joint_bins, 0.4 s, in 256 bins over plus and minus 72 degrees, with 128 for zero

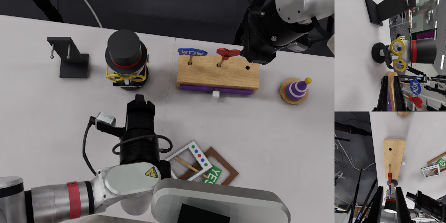R joints -78 -41 53 -56 -81 72 24, 486 -123 217, 4 27 -96, -100 -5 -6, 24. L joints -30 21 -67 -86 -52 75 -95, 349 109 112, 88 18 -44, 46 -9 88, 8. Camera 129 11 934, 24 3 -97, 13 -99 0

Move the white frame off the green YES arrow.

128 128 128 128 128 128 128 69 124 130 145 107 190 130 184 52
